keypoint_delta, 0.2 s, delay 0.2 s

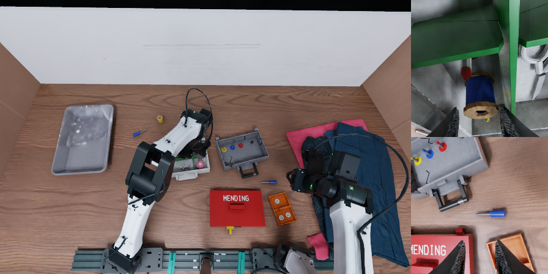R 295 701 208, -23 85 47, 95 29 -6, 22. L -103 832 347, -42 91 0, -7 -3 -100, 31. Camera 876, 1 89 45, 100 -1 0

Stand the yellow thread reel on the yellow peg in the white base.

R500500500504501500495499500 L493447506522512516511502507
